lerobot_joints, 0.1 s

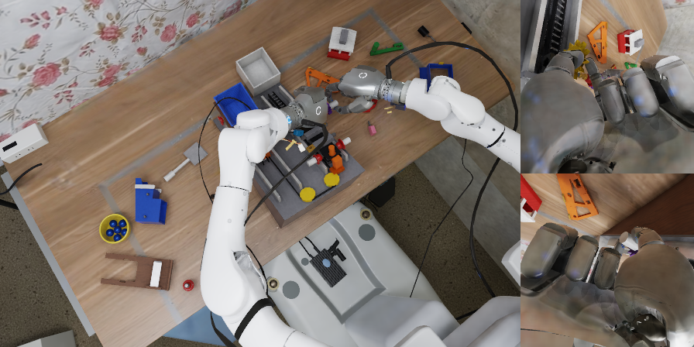R joints -60 -42 -8 -116 -40 -5 37, 536 -168 120, 11 26 -96, -99 7 -9, 13, tips -57 -150 233, -55 -172 234, -29 -143 139, -8 -143 134, 11 -149 126. L joints -8 28 66 -80 99 -53 22, 566 -69 165, 61 -12 -79, -9 -99 8, 4, tips -57 160 215, -58 173 218, -33 153 124, -12 156 120, 8 161 112. Camera 275 271 1205, 20 -14 -97, -58 -81 0
{"right_j1.pos": -60.3, "right_j2.pos": -41.9, "right_j3.pos": -8.0, "right_j4.pos": -116.3, "right_j5.pos": -40.2, "right_j6.pos": -5.4, "right_j7.pos": 36.6, "right_grip.pos": 13, "right_thumb_x.pos": -56.9, "right_thumb_y.pos": -150.3, "right_thumb_z.pos": 233.1, "right_index_x.pos": -55.5, "right_index_y.pos": -171.8, "right_index_z.pos": 234.3, "right_middle_x.pos": -29.1, "right_middle_y.pos": -142.8, "right_middle_z.pos": 138.9, "right_ring_x.pos": -8.3, "right_ring_y.pos": -143.4, "right_ring_z.pos": 134.2, "right_little_x.pos": 11.4, "right_little_y.pos": -148.9, "right_little_z.pos": 126.0, "left_j1.pos": -7.9, "left_j2.pos": 28.3, "left_j3.pos": 65.7, "left_j4.pos": -79.5, "left_j5.pos": 98.6, "left_j6.pos": -53.1, "left_j7.pos": 22.5, "left_grip.pos": 4, "left_thumb_x.pos": -57.1, "left_thumb_y.pos": 159.9, "left_thumb_z.pos": 215.3, "left_index_x.pos": -58.3, "left_index_y.pos": 173.4, "left_index_z.pos": 217.7, "left_middle_x.pos": -33.0, "left_middle_y.pos": 153.4, "left_middle_z.pos": 123.7, "left_ring_x.pos": -11.5, "left_ring_y.pos": 155.7, "left_ring_z.pos": 119.6, "left_little_x.pos": 8.1, "left_little_y.pos": 161.4, "left_little_z.pos": 112.4}

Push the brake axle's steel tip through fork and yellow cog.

{"right_j1.pos": -60.3, "right_j2.pos": -41.9, "right_j3.pos": -8.0, "right_j4.pos": -116.3, "right_j5.pos": -40.2, "right_j6.pos": -5.4, "right_j7.pos": 36.6, "right_grip.pos": 0, "right_thumb_x.pos": -57.0, "right_thumb_y.pos": -150.2, "right_thumb_z.pos": 233.2, "right_index_x.pos": -55.5, "right_index_y.pos": -171.7, "right_index_z.pos": 234.3, "right_middle_x.pos": -29.1, "right_middle_y.pos": -142.8, "right_middle_z.pos": 138.9, "right_ring_x.pos": -8.3, "right_ring_y.pos": -143.4, "right_ring_z.pos": 134.2, "right_little_x.pos": 11.4, "right_little_y.pos": -148.9, "right_little_z.pos": 126.0, "left_j1.pos": -7.9, "left_j2.pos": 28.3, "left_j3.pos": 65.7, "left_j4.pos": -79.5, "left_j5.pos": 98.7, "left_j6.pos": -53.1, "left_j7.pos": 22.5, "left_grip.pos": 0, "left_thumb_x.pos": -57.1, "left_thumb_y.pos": 159.8, "left_thumb_z.pos": 215.3, "left_index_x.pos": -58.3, "left_index_y.pos": 173.3, "left_index_z.pos": 217.7, "left_middle_x.pos": -33.0, "left_middle_y.pos": 153.5, "left_middle_z.pos": 123.6, "left_ring_x.pos": -11.5, "left_ring_y.pos": 155.7, "left_ring_z.pos": 119.6, "left_little_x.pos": 8.1, "left_little_y.pos": 161.4, "left_little_z.pos": 112.4}
